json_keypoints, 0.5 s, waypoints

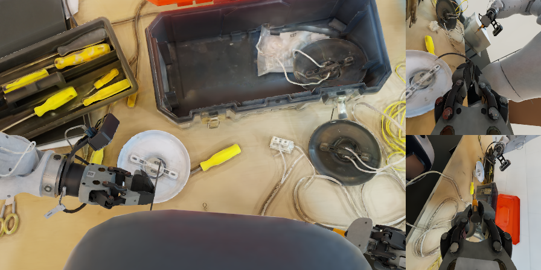R 186 -239 183, 14 89 -44, 38 36 85, 13. L 221 104 147, -9 -99 -9, -62 -2 78, 2. Camera 189 5 1027, 17 2 -99, 11 -99 0
{"right": {"points": [169.3, -345.4, 234.9, 179.7, -244.6, 168.5, 192.4, -232.8, 196.5]}, "left": {"points": [231.6, 222.9, 157.8, 214.0, 103.7, 155.5, 227.7, 104.1, 138.3]}}

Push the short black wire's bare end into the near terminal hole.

{"right": {"points": [169.2, -345.5, 234.8, 182.2, -242.3, 174.0, 189.8, -235.2, 191.0]}, "left": {"points": [208.3, 235.2, 136.3, 209.6, 114.8, 138.1, 219.4, 116.3, 120.7]}}
